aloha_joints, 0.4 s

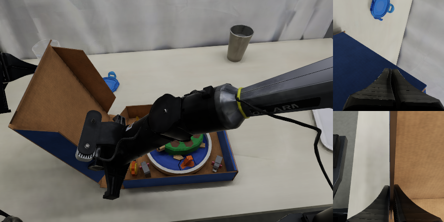R joints 65 109 -66 66 16 -82, 149 174 144, 3 74 -68, 100 -4 0, 2. L joints 32 75 -48 -61 61 -21, 317 295 265, 63 -48 -61, 71 6 70, 0. Camera -49 37 548, 63 -4 -78, -9 -100 -2
[0.567, 1.309, -0.835, -1.065, 1.057, -0.365, 0.00, 1.132, 1.909, -1.149, 1.156, 0.279, -1.429, 0.02]

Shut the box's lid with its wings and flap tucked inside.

[0.552, 1.325, -0.767, -1.171, 1.040, -0.356, 0.00, 1.132, 1.909, -1.149, 1.155, 0.279, -1.428, 0.00]
